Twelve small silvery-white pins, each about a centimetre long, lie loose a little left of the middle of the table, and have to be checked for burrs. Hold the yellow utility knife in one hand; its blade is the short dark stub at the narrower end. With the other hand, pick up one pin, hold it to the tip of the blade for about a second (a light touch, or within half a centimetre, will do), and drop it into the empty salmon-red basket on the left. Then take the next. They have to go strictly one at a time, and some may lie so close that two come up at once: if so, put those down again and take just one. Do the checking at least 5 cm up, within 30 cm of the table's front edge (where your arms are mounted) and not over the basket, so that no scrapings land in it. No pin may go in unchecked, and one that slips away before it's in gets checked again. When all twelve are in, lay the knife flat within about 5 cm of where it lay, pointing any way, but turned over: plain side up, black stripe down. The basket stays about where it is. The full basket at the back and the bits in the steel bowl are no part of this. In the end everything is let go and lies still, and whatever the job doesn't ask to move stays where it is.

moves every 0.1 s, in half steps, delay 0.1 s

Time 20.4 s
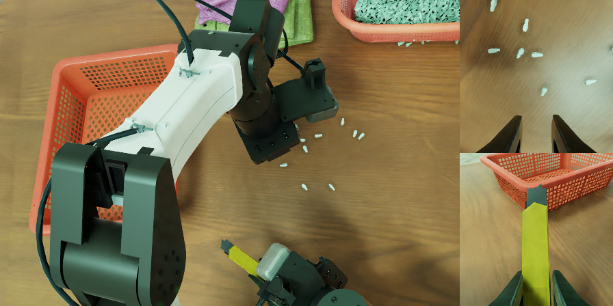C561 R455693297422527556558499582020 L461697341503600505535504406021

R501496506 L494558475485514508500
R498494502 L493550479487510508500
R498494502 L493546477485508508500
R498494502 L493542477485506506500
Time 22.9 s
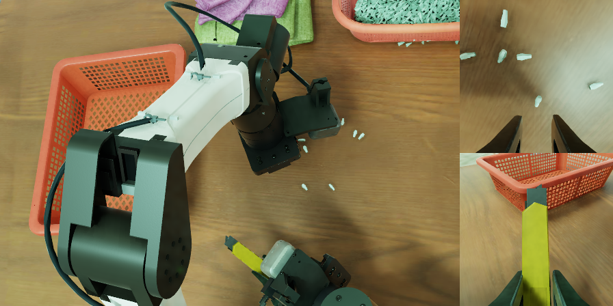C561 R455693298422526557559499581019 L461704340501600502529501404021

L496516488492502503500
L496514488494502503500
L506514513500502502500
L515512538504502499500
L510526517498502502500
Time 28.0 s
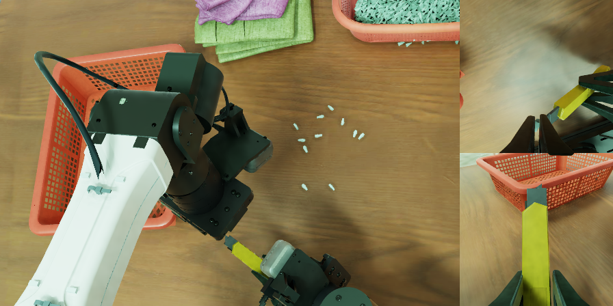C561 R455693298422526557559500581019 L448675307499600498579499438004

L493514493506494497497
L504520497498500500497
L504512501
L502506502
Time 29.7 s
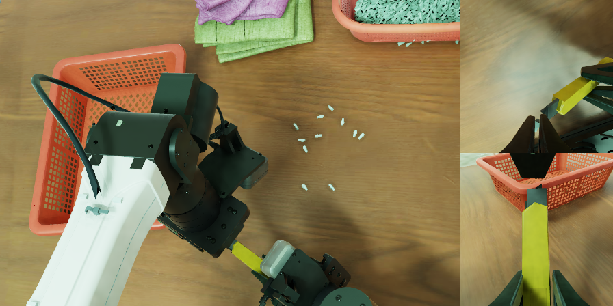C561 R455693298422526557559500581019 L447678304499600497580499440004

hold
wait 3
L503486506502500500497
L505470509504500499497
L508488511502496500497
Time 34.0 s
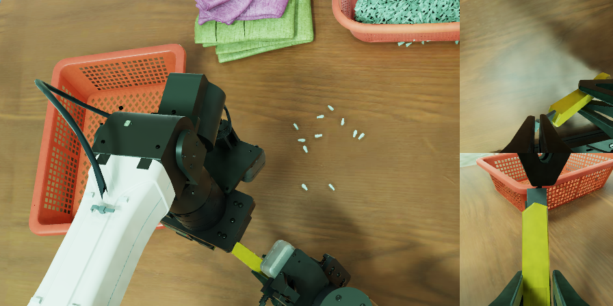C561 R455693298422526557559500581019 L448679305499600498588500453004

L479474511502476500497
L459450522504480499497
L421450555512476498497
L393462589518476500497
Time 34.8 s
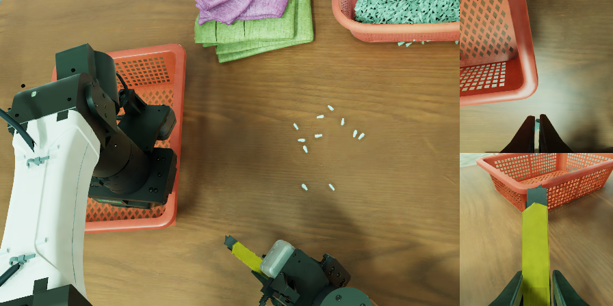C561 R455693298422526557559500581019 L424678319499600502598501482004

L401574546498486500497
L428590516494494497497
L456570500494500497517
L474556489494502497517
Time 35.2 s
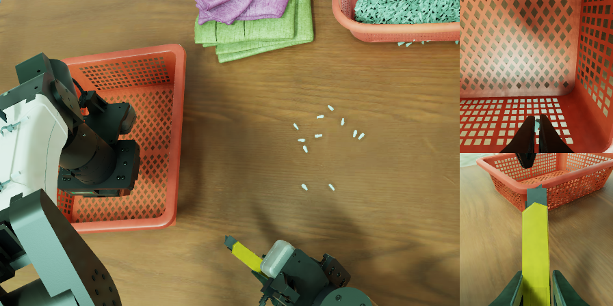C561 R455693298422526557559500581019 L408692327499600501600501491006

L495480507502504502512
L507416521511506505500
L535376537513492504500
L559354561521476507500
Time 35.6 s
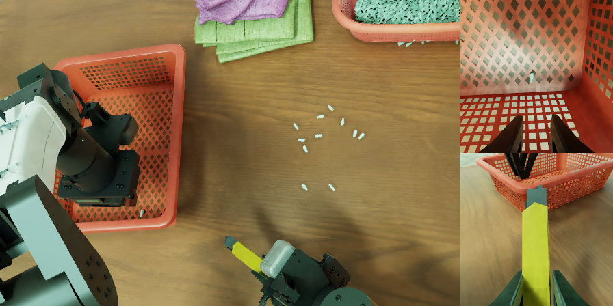C561 R455693298422526557559500581019 L409692325501600496599498489019

L599396573515462504500
L622444578506454501500
L639488588506448497500
L643514597508444497500
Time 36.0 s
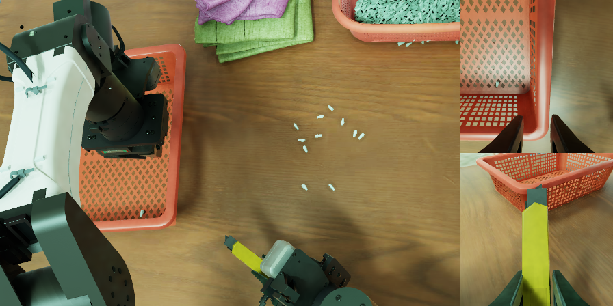C561 R455693298422526557559500581019 L426677336500600501600500497019

L642534589506442497500
L639540586508440497500
L630562577505446495500
L623578572503452495500
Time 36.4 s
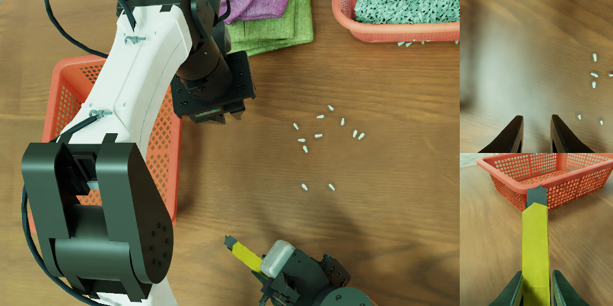C561 R455693298422526557559500581019 L452685349500600502599499516019

L588606540494464499500
L560626510486474502500
L528600498488486502500
L509572493492494501500
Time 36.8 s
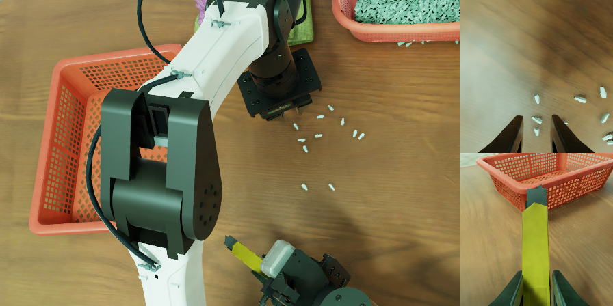C561 R455693298422526557559500581019 L467704355500600499596500529019

L501538496
L500522498
L500510500500498500500
L502502500
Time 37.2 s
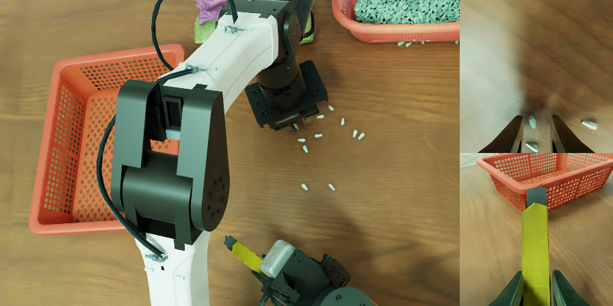C561 R455693298422526557559500581019 L468709355500600498596501530019

hold
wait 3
L503500504
L501500504
L501500506
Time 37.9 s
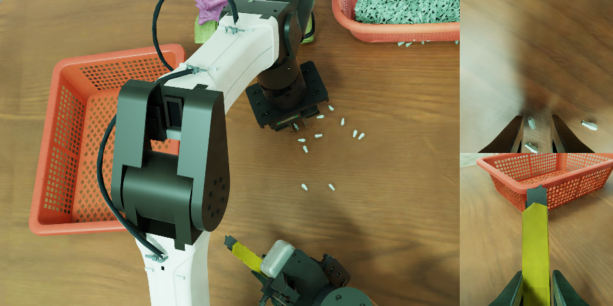C561 R455693298422526557559500581019 L468710355500600498595501530019

L501500504
L501500504
L501500504
L501500504
L501498504
L501500504
L501500504
L501498504
L501500504
L501500504
L501498504
L501500504
L501500504
L501498504
L501500504
L501500504
L501500504
L501498504
L501498504502500500481
L501500504502500500480
L501500504502500500495
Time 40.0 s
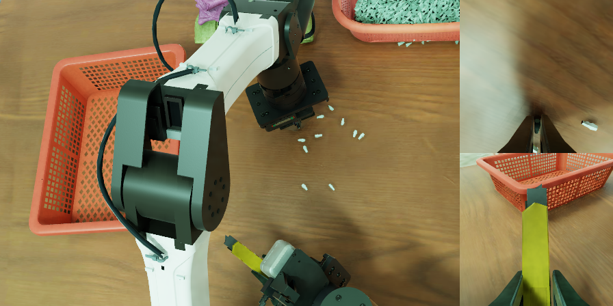C561 R455693298422526557559500581019 L468710355500600498595501530005

hold
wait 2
L501450508508500497497
L504400512514500496497
L481380476510522497497
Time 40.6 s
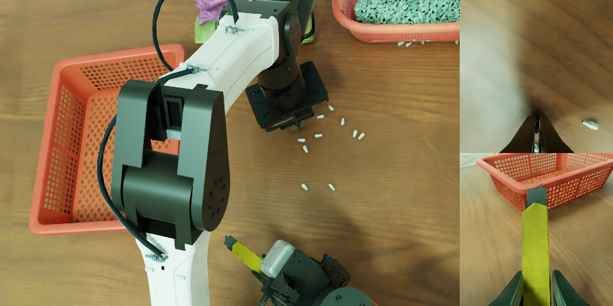C561 R455693298422526557559500581019 L467709354499600497595502530004

L458370445508544497497
L449372410508572497497
L446390386504588497497
L447408376504598499497
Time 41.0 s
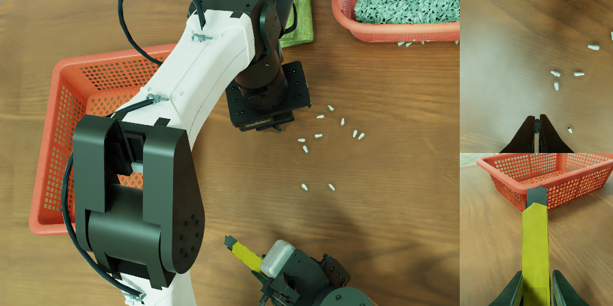C561 R455693298422526557559500581019 L463691344499600498599501510004

L448418372506602497497
L445432366506600497497
L443442363504598499497
L447464376504570499497
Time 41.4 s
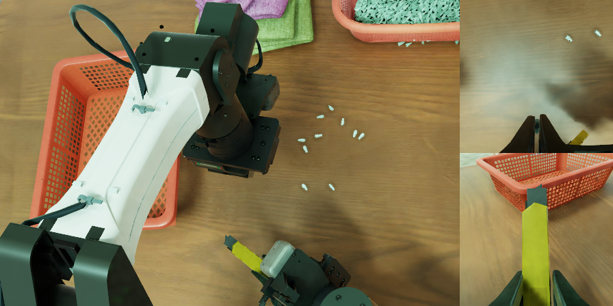C561 R455693298422526557559500581019 L455678322500600499593500464004

L451484392504544499497
L462504433506522499497
L475516463508514499497
L489524481500512500497
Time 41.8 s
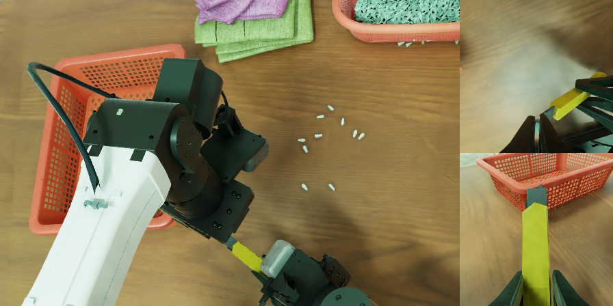C561 R455693298422526557559500581019 L449675307500600501583500444004

L500530488494512503497
L501522490494508503497
L499516490494506503497
L497510490
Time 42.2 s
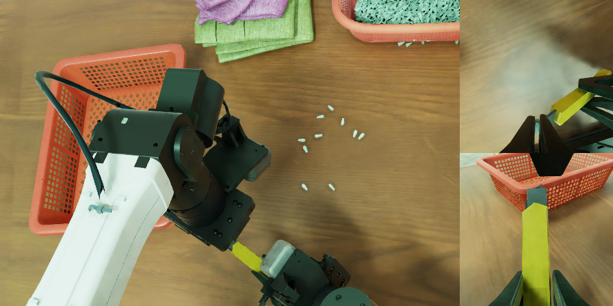C561 R455693298422526557559500581019 L448678306500600500581500442004

L497508490
L497508490
L497508490
L497508490
L497508490
L497504494
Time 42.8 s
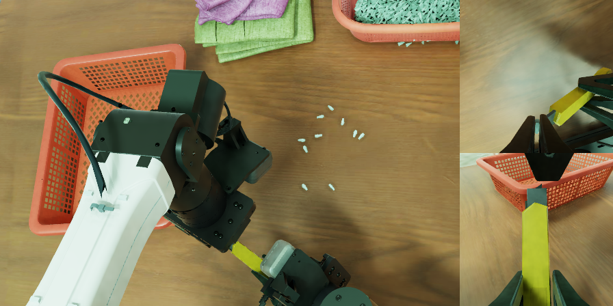C561 R455693298422526557559500581019 L448679305500600498581499441004

hold
hold
hold
L500498498502488500497
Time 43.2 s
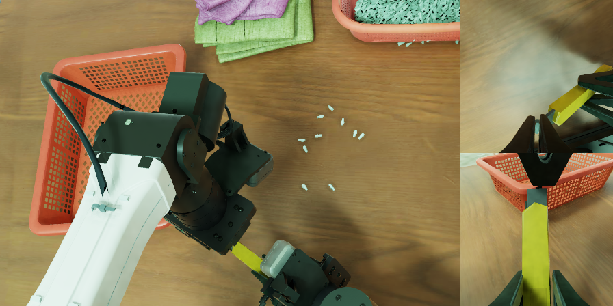C561 R455693298422526557559500581019 L448679305500600498580499440004

L500498498502474500497
L500498500502466500497
L500498500504464499497
L500498500502464500497
L500496500502466500497
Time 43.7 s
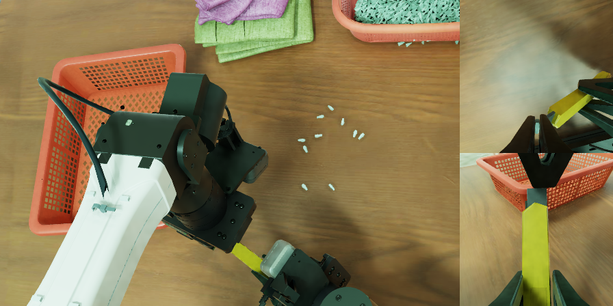C561 R455693298422526557559500581019 L448679305500600498587499451004

L477472511504470499497
L457446522506476499497
L420446562512474498497
L397460599518474500497
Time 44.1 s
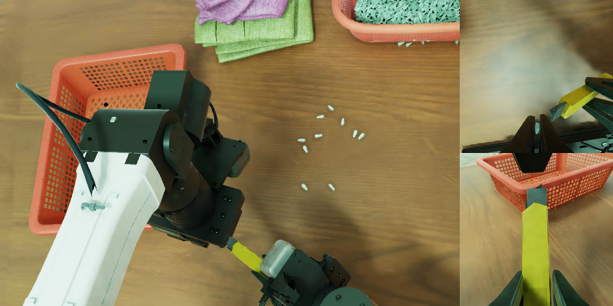C561 R455693298422526557559500581019 L444676306500600498593500464004

L377498602510476501497
L370520599506478501497
L371540590504478501497
L375554588504476501497
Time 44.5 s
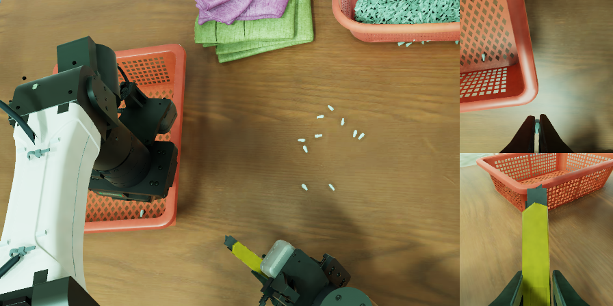C561 R455693298422526557559500581019 L424678322499600502598501481004

L404578554498484498497
L428594522491492495497
L458576504491498495517
L475560493492500497517
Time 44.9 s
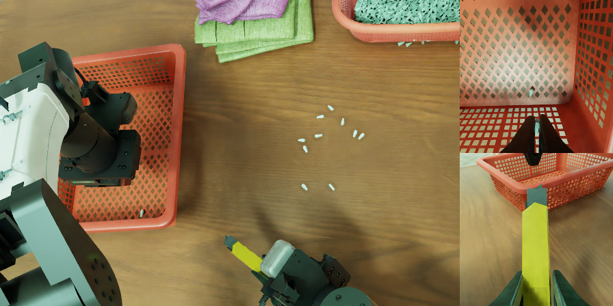C561 R455693298422526557559500581019 L408691331499600502600501490006

L495484505502504500512
L506420517508506503500
L537382519512488502500
L558358528519470505500
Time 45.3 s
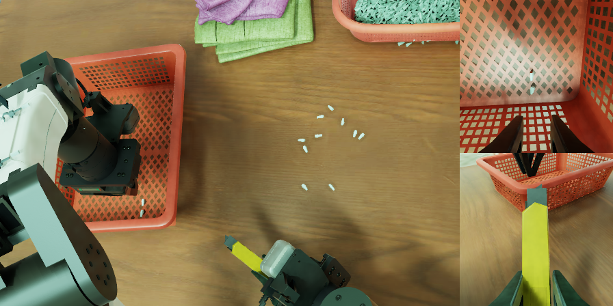C561 R455693298422526557559500581019 L409691329501600496599498489019

L604398508513456504500
L630446492504444501500
L647500496500438498500
L650536504498434498500
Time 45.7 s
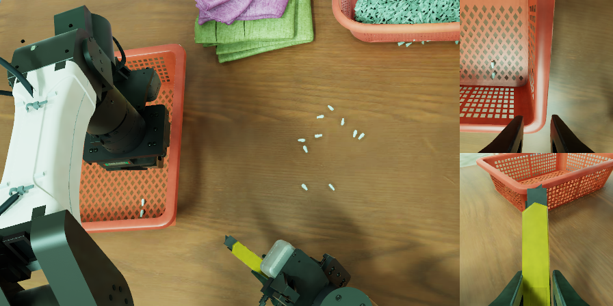C561 R455693298422526557559500581019 L427678330500600501600500500019

L644556504498430498500
L639566501496428499500
L628588490492434499500
L620602490492442499500
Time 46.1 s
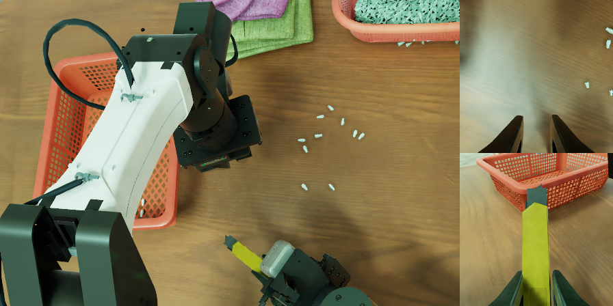C561 R455693298422526557559500581019 L453686332500600502597499523019

L587608486492456501500
L559610486490466503500
L526586486490480503500
L509562489492492503500
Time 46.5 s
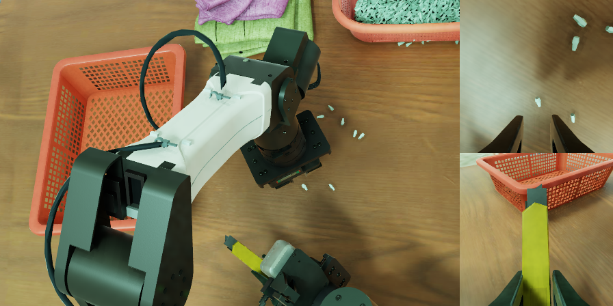C561 R455693298422526557559500581019 L469703331500600500592500538019

L501536492496496503500
L499524494
L499514494
L499508496498496500500
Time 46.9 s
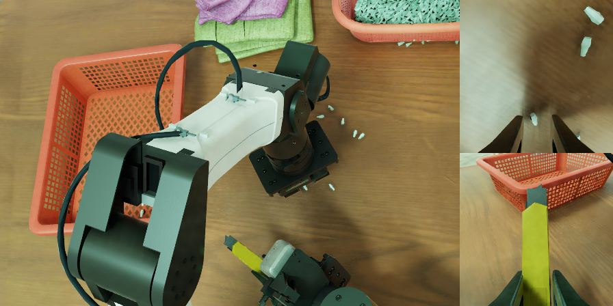C561 R455693298422526557559500581019 L469709331500600499592500539019

L500506498
L499506496
L499506496
L499506496
L500506498
L500506498
L500506498
L500506498
L500506498
L499506496
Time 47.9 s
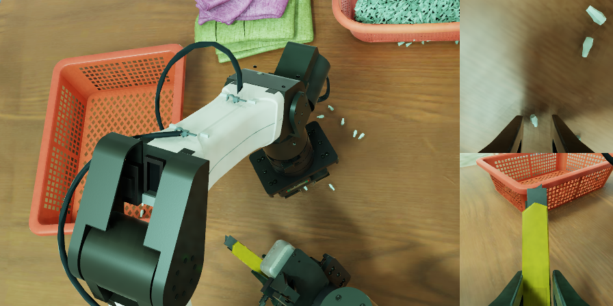C561 R455693298422526557559500581019 L469709331500600500592500540019

L499506496
L500504498
L500504498
L500504498
L500504498
L500504498
L500504498
L500504498
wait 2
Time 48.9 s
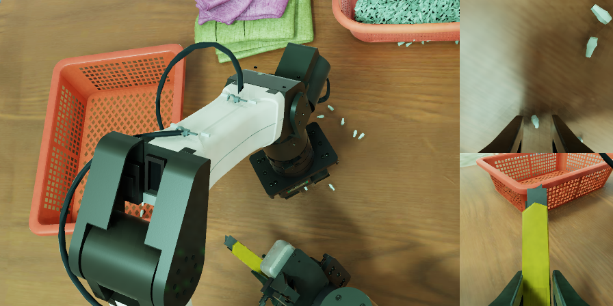C561 R455693298422526557559500581019 L469709330500600499591501541019

hold
hold
L500500500500500500481
L500500500500500500481
L500500500500500500495
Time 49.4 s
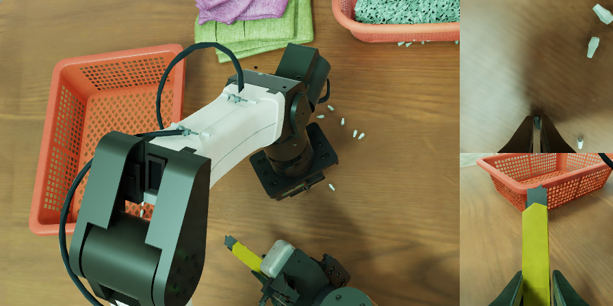C561 R455693298422526557559500581019 L469710330500600499591501541005

hold
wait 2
L498456512506500497497
L495412525511502494497
L486372516515538494497
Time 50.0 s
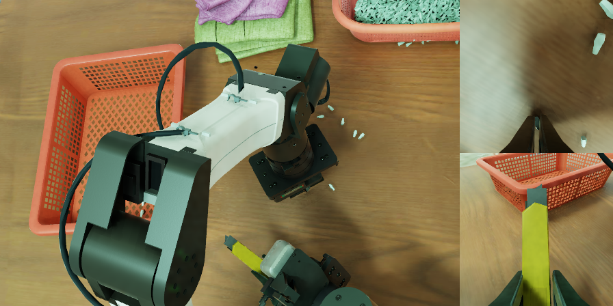C561 R455693298422526557559500581019 L469709329499600496591503541004

L478344513523572491497
L456356472517606494497
L441380438508626497497
L432398420506638499497
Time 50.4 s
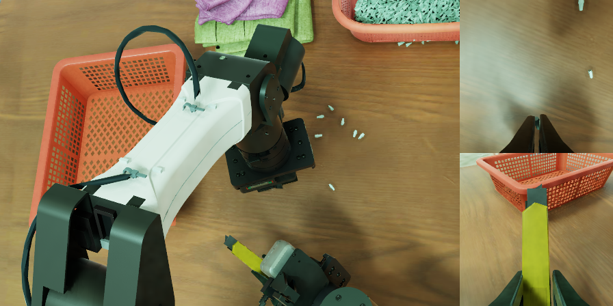C561 R455693298422526557559500581019 L463690324500600498599501511004

L428410415506644499497
L431434423508610497497
L436458428508574497497
L456488456510542499497
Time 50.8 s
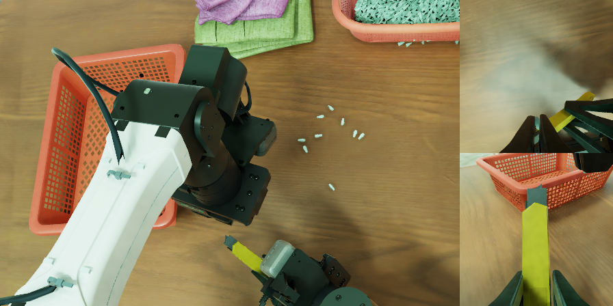C561 R455693298422526557559500581019 L452676309500600498589499455004

L473504481512526498497
L491514495504520501497
L502520500498516502497
L502512500498512502497
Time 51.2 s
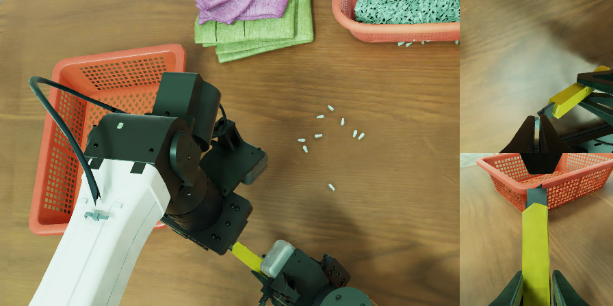C561 R455693298422526557559500581019 L448677305500600500583500444004

L500508500498508500497
L500500500502506500497
L500498500502506500497
hold
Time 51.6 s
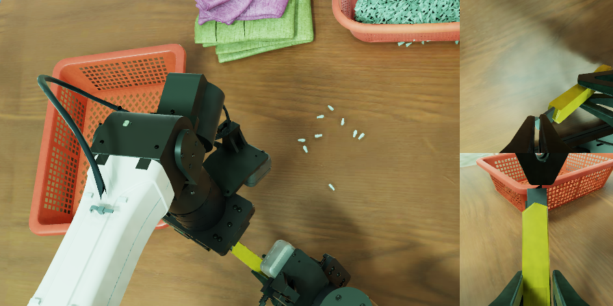C561 R455693298422526557559500581019 L448679305500600498582499442004

L498498500502492502497
L498498500502480502497
L498498500502472502497
L500498502502470500497
L500498500502470500497
L500498500502470500497
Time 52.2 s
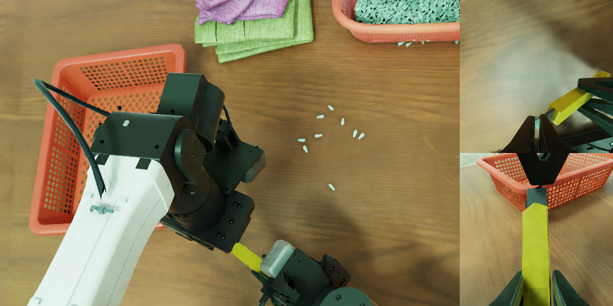C561 R455693298422526557559500581019 L448679305500600498588499452004

L478474513504476501497
L455450526506480501497
L421450569514480500497
L396460609520480499497
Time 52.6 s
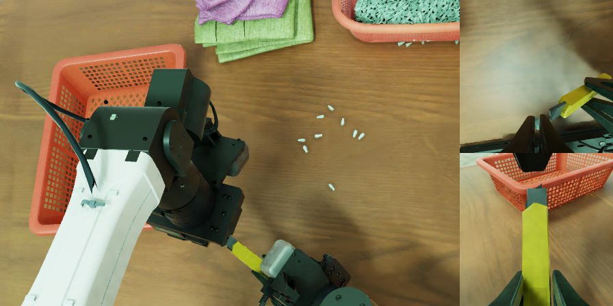C561 R455693298422526557559500581019 L444676306500600497594499466004

L378492614514480502497
L372512613510482503497
L373534602506482503497
L375548600506480503497
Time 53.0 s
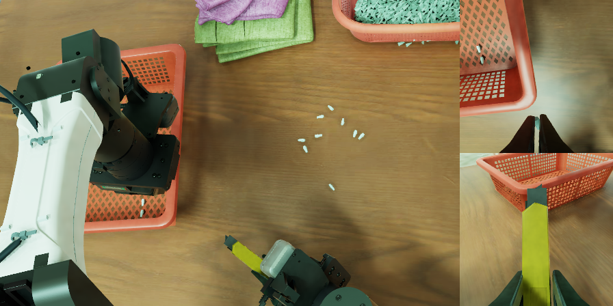C561 R455693298422526557559500581019 L424678324500600501599500483004

L402572566502488502497
L426588532496496499497
L455568510496502499517
L470552500496504499517
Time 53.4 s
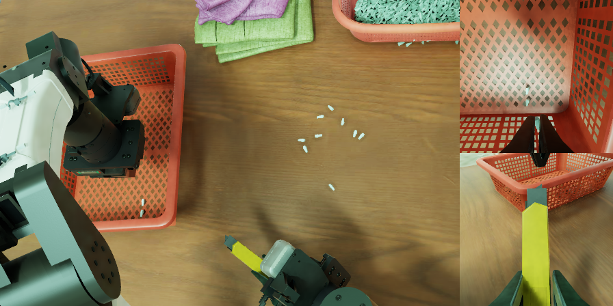C561 R455693298422526557559500581019 L409692334500600500600500492006

L493478509505508503512
L505414522513510506500
L532378528515530506500
L550354542523548509500
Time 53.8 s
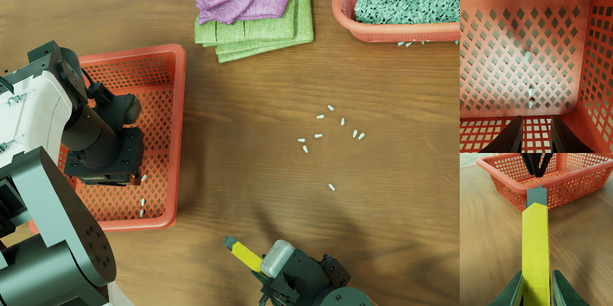C561 R455693298422526557559500581019 L409693333502600495600498491019

L589386544517570506500
L613428545510582503500
L630466553510588503500
L634482560515590504500
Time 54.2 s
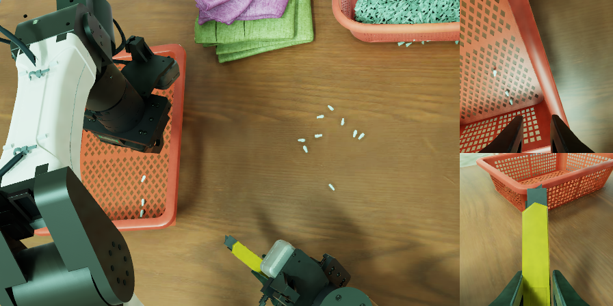C561 R455693298422526557559500581019 L425679339500600499590499457019

L635504558512590502500
L636516552510590503500
L632530546506590503500
L629540545506590503500
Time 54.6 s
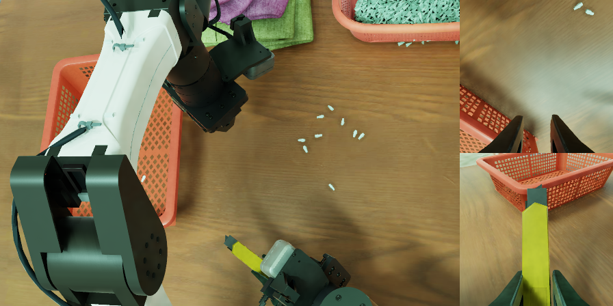C561 R455693298422526557559500581019 L449682346500600501561500421019

L621556544508572501500
L613568543508554501500
L579592517498528502500
L548610497491508505500
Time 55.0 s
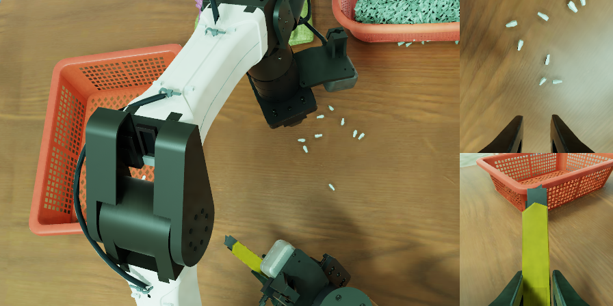C561 R455693298422526557559500581019 L470696351501600501529501404019

L521586491493504505500
L504562487493506505500
L499530496498506502500
L500514502
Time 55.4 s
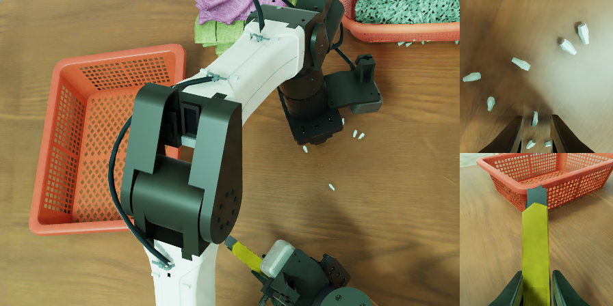C561 R455693298422526557559500581019 L474709350499600496526497403019

L500506502504504499500
L501500506506504499500
L501500504504504499500
hold
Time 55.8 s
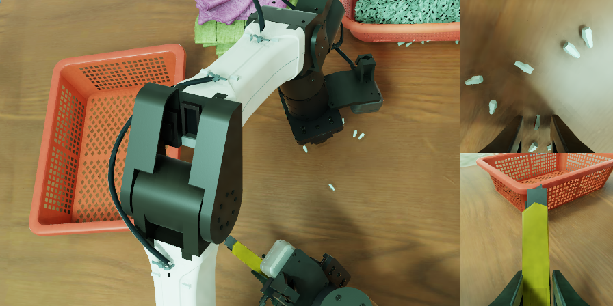C561 R455693298422526557559500581019 L474710350499600497526498403019

hold
hold
L500500502504504501480
L500500502504504501481
L499498494498504500495
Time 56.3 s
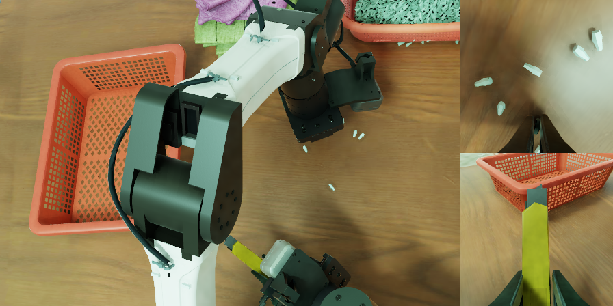C561 R455693298422526557559500581019 L474710351499600500526500403004

L499498492
L501498492
L501498494
L498450500506504497497
L495402509511502494497
L472380474508476497497
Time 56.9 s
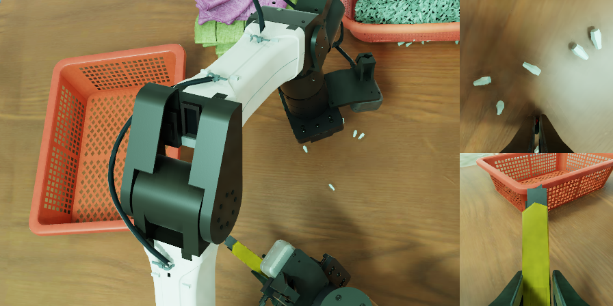C561 R455693298422526557559500581019 L474709350498600498525498403004

L455368452510452497497
L443370427510434497497
L433386408506426497497
L433402398506424497497
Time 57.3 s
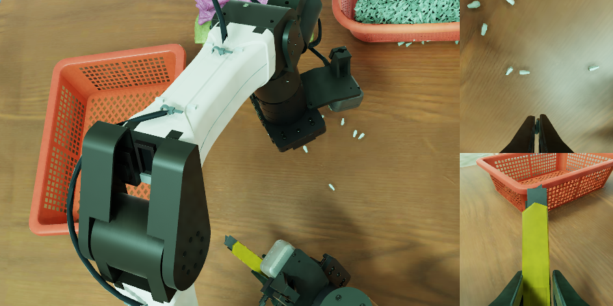C561 R455693298422526557559500581019 L467692339498600497543499410004

L433408392508424497497
L430420387508426497497
L430432385508428497497
L435458396508452497497
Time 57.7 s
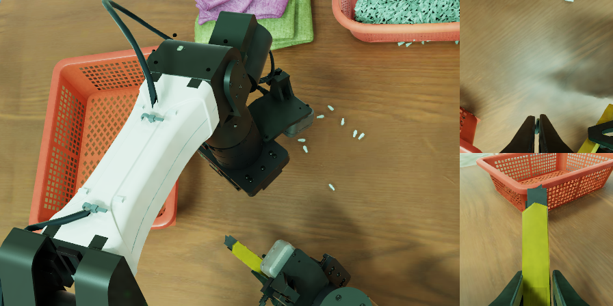C561 R455693298422526557559500581019 L456679319498600498572500430004

L443476407506476497497
L460494443508492497497
L476504475512498496497
L495514491504504499497
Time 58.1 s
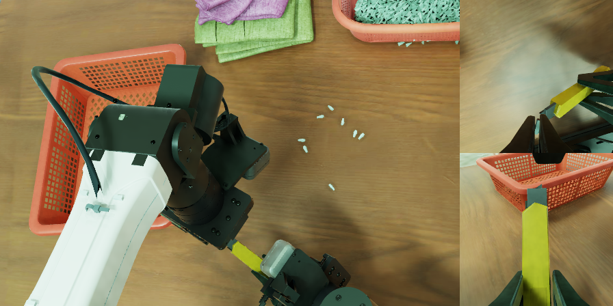C561 R455693298422526557559500581019 L448676306499600500582501442004

L505520495496508501497
L506512497496506501497
L504506499
hold
